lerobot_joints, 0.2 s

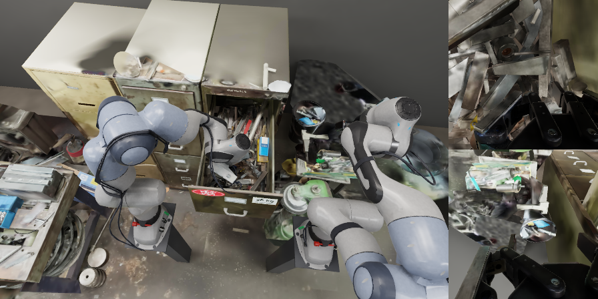R joints -1 -62 -8 -160 -5 125 -7, 345 -442 1472, 44 0 -90, -3 100 -2, 88. L joints 6 4 -62 -146 29 135 -57, 265 91 1178, 12 30 -95, 34 88 32, 28. Camera -289 12 2278, 51 5 -86, 10 -99 0
{"right_j1.pos": -1.3, "right_j2.pos": -62.1, "right_j3.pos": -7.8, "right_j4.pos": -159.8, "right_j5.pos": -5.2, "right_j6.pos": 124.6, "right_j7.pos": -6.6, "right_grip.pos": 100, "left_j1.pos": 6.4, "left_j2.pos": 4.5, "left_j3.pos": -61.5, "left_j4.pos": -146.4, "left_j5.pos": 28.5, "left_j6.pos": 134.7, "left_j7.pos": -56.5, "left_grip.pos": 32}

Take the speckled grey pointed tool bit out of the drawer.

{"right_j1.pos": -1.3, "right_j2.pos": -62.1, "right_j3.pos": -7.8, "right_j4.pos": -159.8, "right_j5.pos": -5.2, "right_j6.pos": 124.6, "right_j7.pos": -6.6, "right_grip.pos": 100, "left_j1.pos": 6.4, "left_j2.pos": 6.8, "left_j3.pos": -60.3, "left_j4.pos": -146.5, "left_j5.pos": 31.7, "left_j6.pos": 135.3, "left_j7.pos": -58.5, "left_grip.pos": 32}
